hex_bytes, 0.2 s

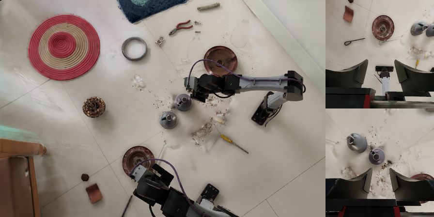R 164 1242 340, -67 74 7, 10 0 99, 55. L -30 1074 -89, -39 88 26, 58 1 82, 87. Camera 1391, 0 98 21, 100 0 0

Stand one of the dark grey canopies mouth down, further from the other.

7EE7C48288188157F05E1800800800800800800000
